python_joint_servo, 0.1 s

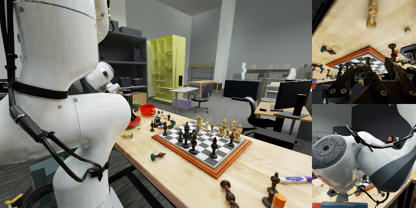R joints 89 -6 -27 -142 -46 112 135, 311 280 114, 44 -49 -75, 72 69 -4, 38. Camera -39 -310 370, 64 73 -25, 75 -66 0
arm.servo_j([1.561, -0.105, -0.476, -2.479, -0.800, 1.958, 2.363])
arm.gripper.move(0.038)

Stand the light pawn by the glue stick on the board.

arm.servo_j([1.606, -0.092, -0.430, -2.520, -0.788, 1.995, 2.451])
